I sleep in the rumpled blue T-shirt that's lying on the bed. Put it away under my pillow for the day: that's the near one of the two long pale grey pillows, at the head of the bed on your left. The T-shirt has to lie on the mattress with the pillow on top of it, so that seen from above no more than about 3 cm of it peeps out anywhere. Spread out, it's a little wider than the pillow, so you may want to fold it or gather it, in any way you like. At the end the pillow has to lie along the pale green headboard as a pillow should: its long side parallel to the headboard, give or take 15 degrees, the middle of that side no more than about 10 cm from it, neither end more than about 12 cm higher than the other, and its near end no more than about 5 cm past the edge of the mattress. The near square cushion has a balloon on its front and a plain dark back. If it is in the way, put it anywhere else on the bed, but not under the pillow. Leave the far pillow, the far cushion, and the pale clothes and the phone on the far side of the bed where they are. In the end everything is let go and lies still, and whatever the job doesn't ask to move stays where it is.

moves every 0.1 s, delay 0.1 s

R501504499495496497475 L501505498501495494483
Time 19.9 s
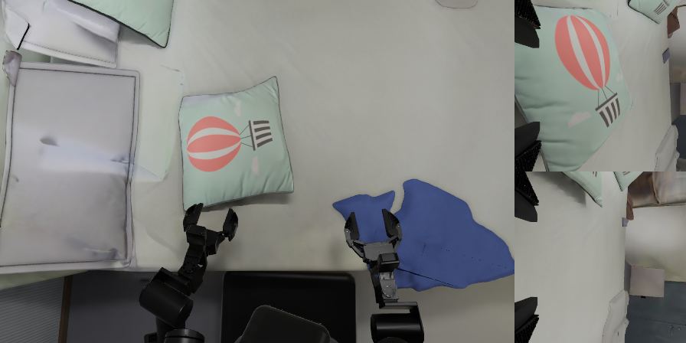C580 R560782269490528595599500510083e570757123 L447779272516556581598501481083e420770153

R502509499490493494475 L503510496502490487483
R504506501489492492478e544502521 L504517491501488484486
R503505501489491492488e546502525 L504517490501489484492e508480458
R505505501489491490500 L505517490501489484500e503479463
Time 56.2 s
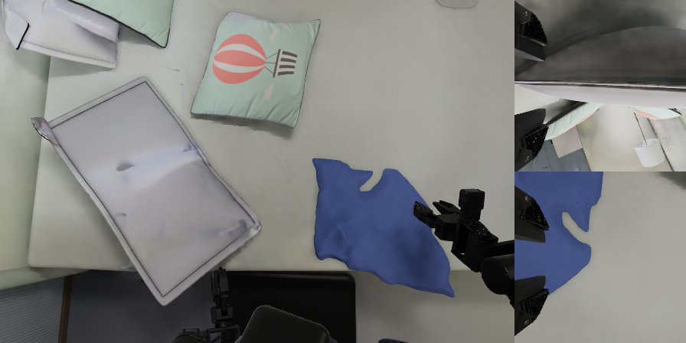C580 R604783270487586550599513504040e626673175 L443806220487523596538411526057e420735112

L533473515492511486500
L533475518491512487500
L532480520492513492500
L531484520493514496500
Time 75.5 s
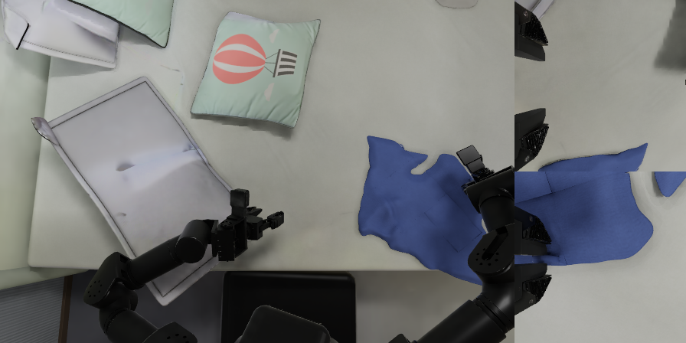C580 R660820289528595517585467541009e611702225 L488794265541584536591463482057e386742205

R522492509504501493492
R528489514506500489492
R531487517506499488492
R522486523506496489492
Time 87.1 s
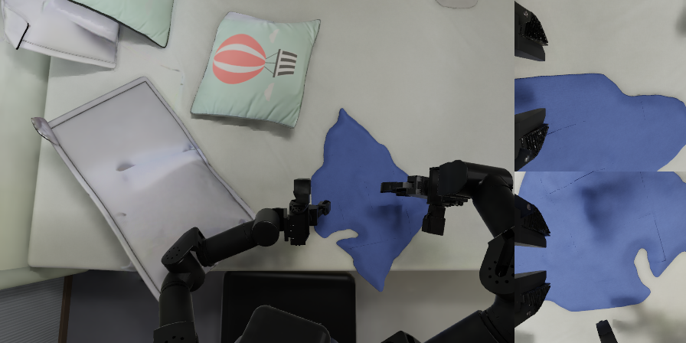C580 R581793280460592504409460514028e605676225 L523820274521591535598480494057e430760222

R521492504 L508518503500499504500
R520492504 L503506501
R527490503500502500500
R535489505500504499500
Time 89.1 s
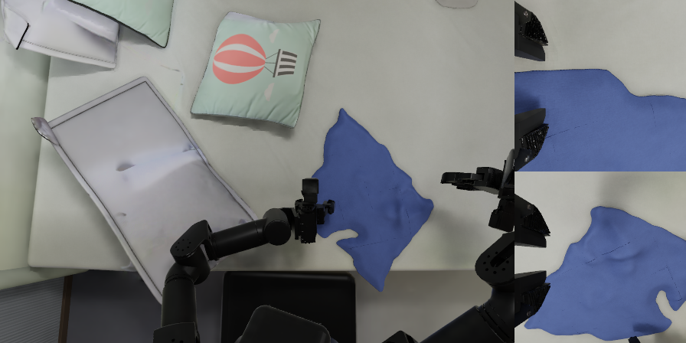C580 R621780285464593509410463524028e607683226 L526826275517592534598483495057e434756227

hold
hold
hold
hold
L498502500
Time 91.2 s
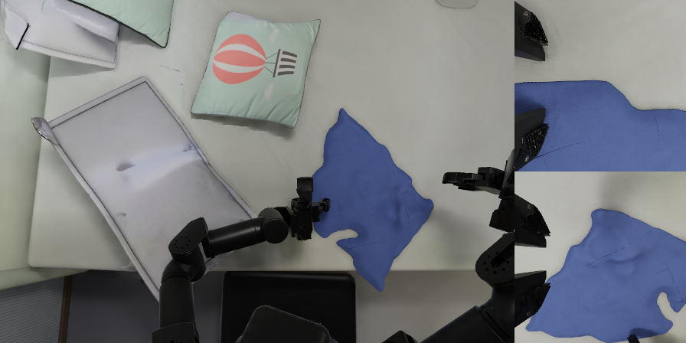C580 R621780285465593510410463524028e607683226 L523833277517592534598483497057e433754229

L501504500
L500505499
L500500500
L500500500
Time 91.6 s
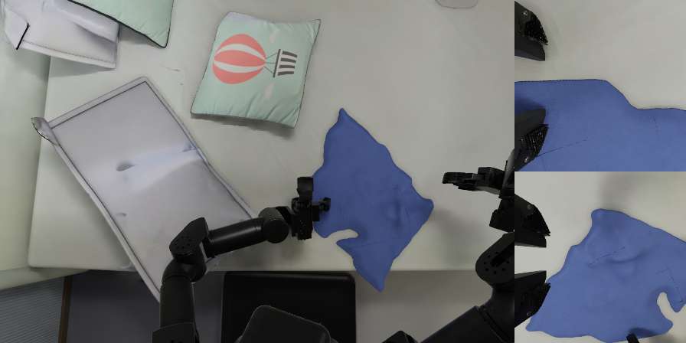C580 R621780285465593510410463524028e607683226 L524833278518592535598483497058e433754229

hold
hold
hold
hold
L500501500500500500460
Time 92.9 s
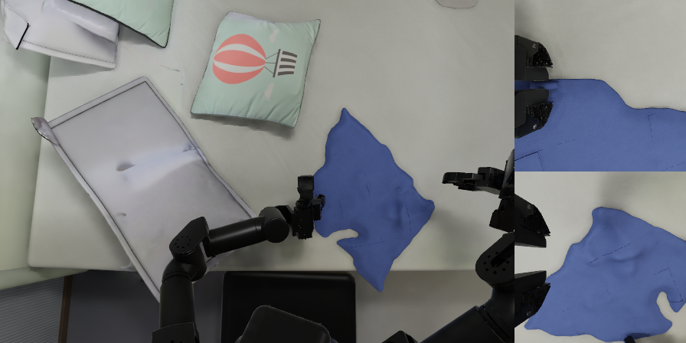C580 R621780285465593510410463524028e607683226 L525831279519591536598481497009e433754229

L497505495
L496505495
L496505495
L497504495
L500500500500500500491
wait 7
L505478498498499492491
L510455498495499484491
L511441501496498481491
L509439503497498481491
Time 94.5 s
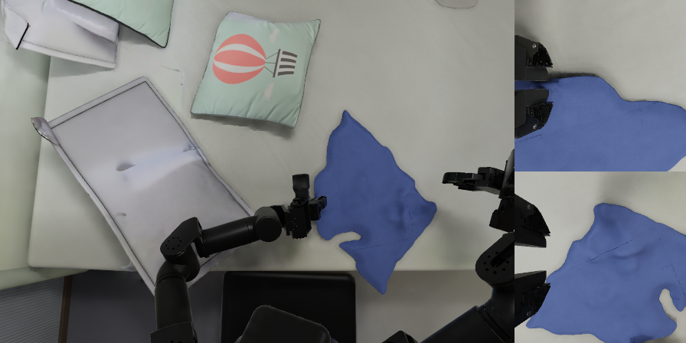C580 R621780285465593510410463524028e607683226 L527821277531590531595468499009e427753228

L501440502500499480491e469501485
L493441501503499480491e464503479
L481447500507499482491
L473450500511499484491
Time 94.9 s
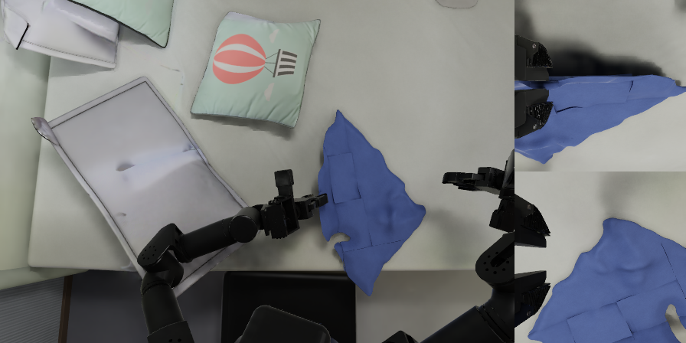C580 R621780285465593510410463524028e607683226 L527797276554578532582443499009e413752223

L465455500514499486491
L463458499515500487491
L462460498515500488491
L462460498515500488491e458476459
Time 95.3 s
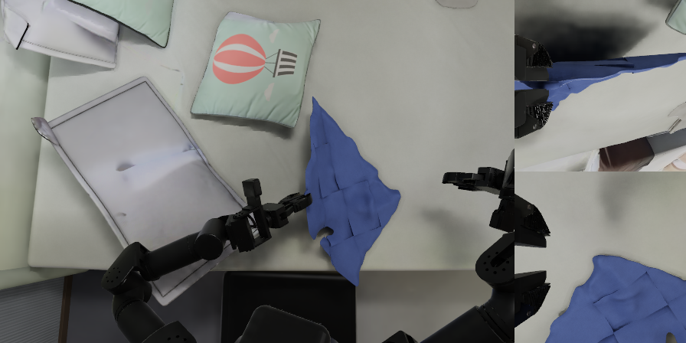C580 R621780285465593510410463524028e607683226 L514779276569557544568428486009e392746210

L459461499515499490491e461470458
L455462500515497491491
L453464503514496494491
L451469503512495498491
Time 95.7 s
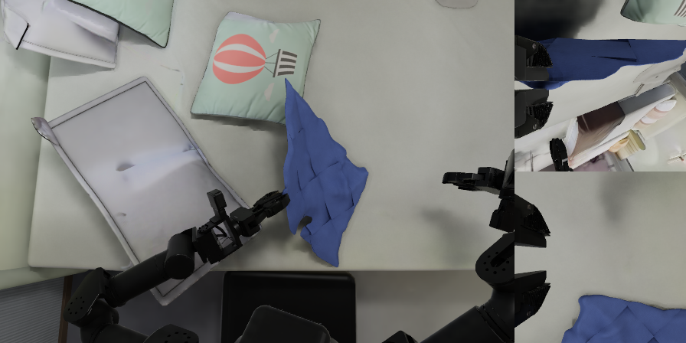C580 R621780285465593510410463524028e607683226 L497763275575535555557423472009e377732195

L457476504509495501491
L464482505507495504491
L467484505506495504491
L479487503504497502491
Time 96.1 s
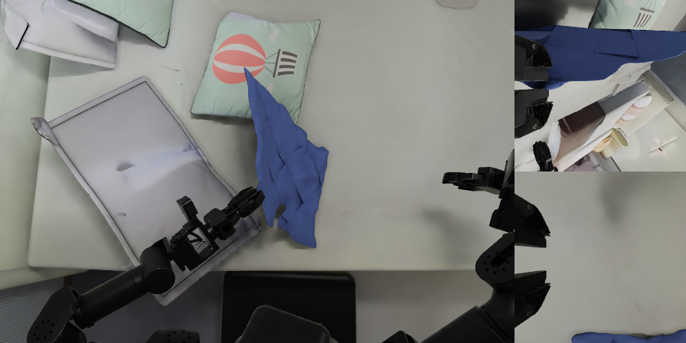C580 R621780285465593510410463524028e607683226 L480755278570529565560427467009e369711186

L479491504503496504491
L472489506503494506491
L466487508504492507491
L479490505503495505491
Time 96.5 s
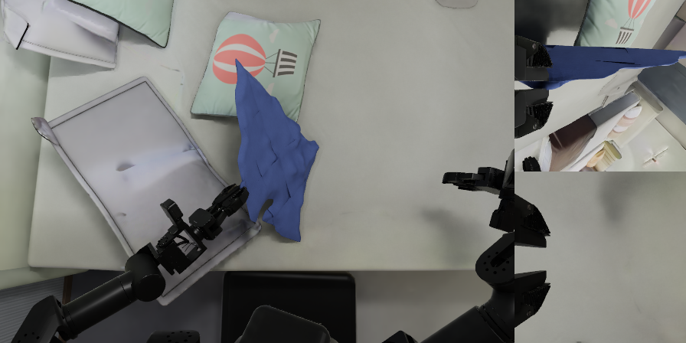C580 R621780285465593510410463524028e607683226 L468751280563532571568433470009e368698183

L479492506502495505491
L471491508502493507491
L465489510503491509491e507465493
L478491506503495506491e505476496
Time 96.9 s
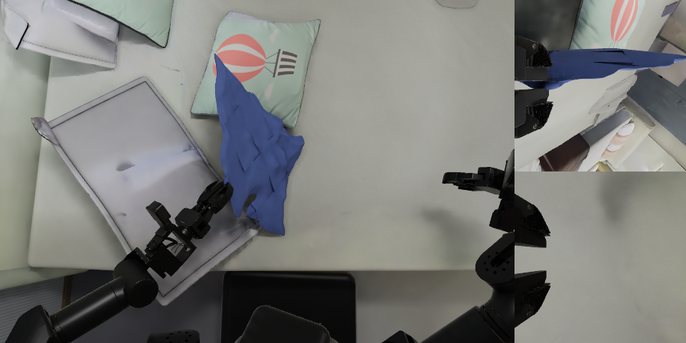C580 R621780285465593510410463524028e607683226 L457749283553535577576440475009e369687180

L479492506502495506491
L471491507502493508491
L465488510503492509491
L478491507503495505491
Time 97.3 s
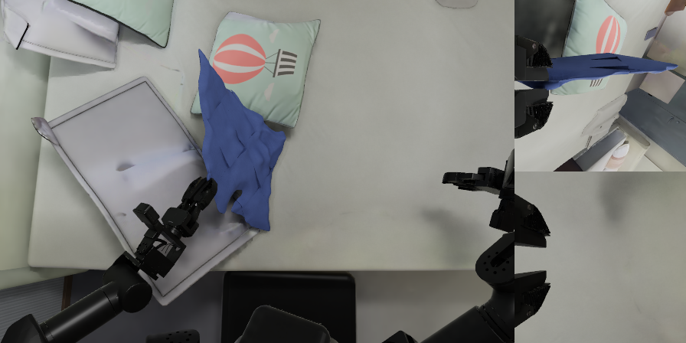C580 R621780285465593510410463524028e607683226 L445747285541539582584449482009e372678178

L478491507503494505491
L470491508503493508491
L466488510503492509491
L477490507502494506491
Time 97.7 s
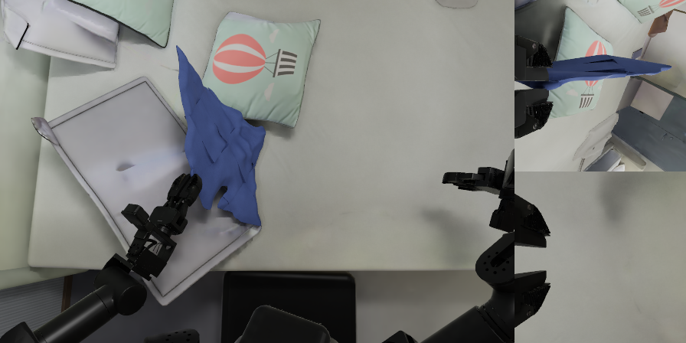C580 R621780285465593510410463524028e607683226 L434745288529540587590458489009e374672176

L478490507503495506491
L471489509503493508491
L465488510503492509491
L478489507503495506491e501499494
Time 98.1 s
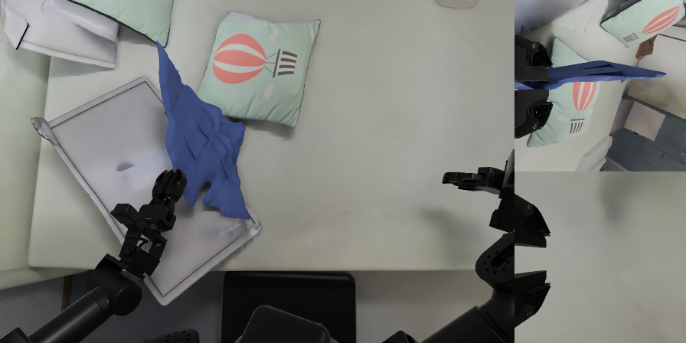C580 R621780285465593510410463524028e607683226 L422743291516541590595468498009e375669174

L478488507503495506491e500500494
L472489508503493507491
L466488509503492509491
L479490506502496506491
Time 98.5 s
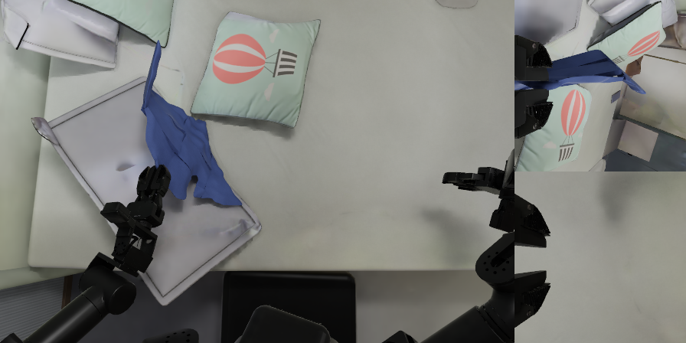C580 R621780285465593510410463524028e607683226 L410740294503540592597478507010e376667172

L478490505501496506491
L471489504500495507491
L465486505500494509491
L478489504501496506491
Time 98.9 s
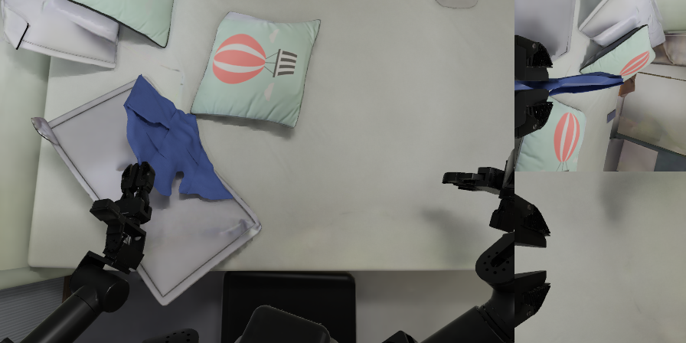C580 R621780285465593510410463524028e607683226 L399738295492540591598487514010e378664171

L478489502500497506491
L471488499498497507491
L465484500498497509491
L479486501499498506491
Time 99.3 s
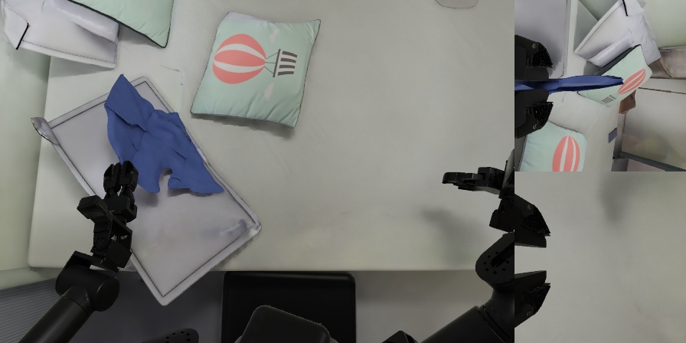C580 R621780285465593510410463524028e607683226 L387735295483542589598498520010e381660170

L479487499498498505491e506493492
L473487497496498507491e508491491
L466482497497498508491
L479486499499499505491
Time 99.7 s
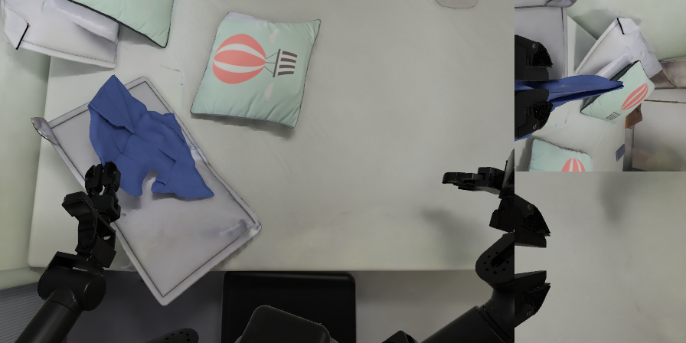C580 R621780285465593510410463524028e607683226 L376732294476545586597508523010e384655167

L478487499498498506491
L472487497496498507491
L466484497496498508491
L478488498497499506491
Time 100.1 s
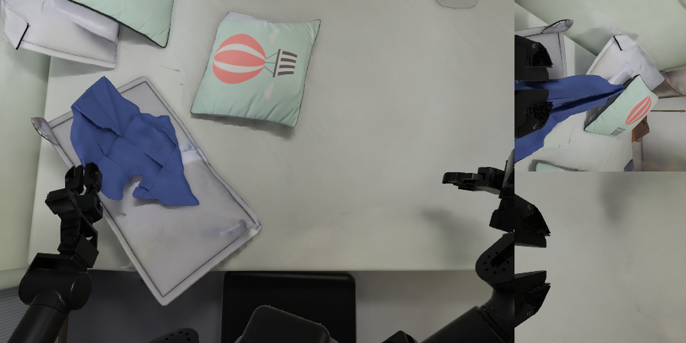C580 R621780285465593510410463524028e607683226 L364728292470547583595517525010e388651167

L479489498497499506491
L473488497496498507491
L466485496495497508491e505495502
L479489499497499505491e502498500
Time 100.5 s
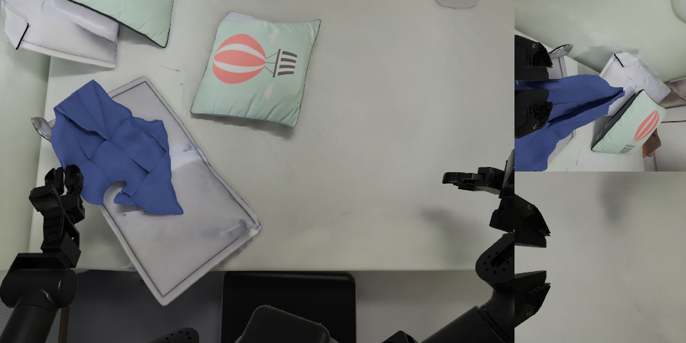C580 R621780285465593510410463524028e607683226 L353724290463549579592528527010e391648168

L479488499498499505491
L473487497496499507491
L466485496495498509491
L479489499497499506491
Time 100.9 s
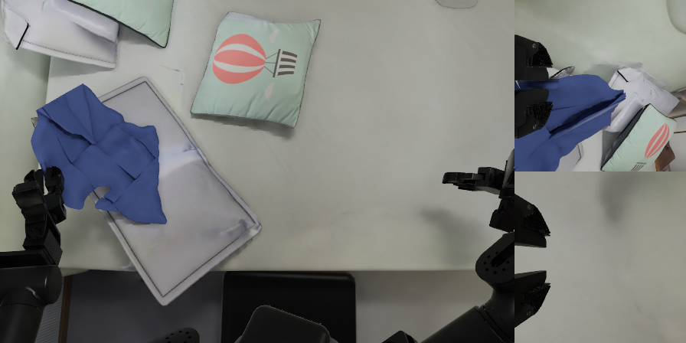C580 R621780285465593510410463524028e607683226 L342720289456551574589537527010e392646169

L479490499497499505491
L473489497496499507491e500500506
L466485496495498509491e500500507
L479490499497499505491
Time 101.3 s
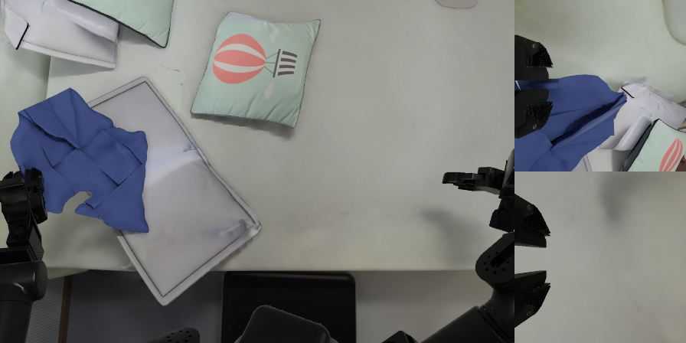C580 R621780285465593510410463524028e607683226 L330716287450551570584547527010e394645172

L480491499497499505491
L473490497496498507491
L467486496495498508491
L479490499497499505491
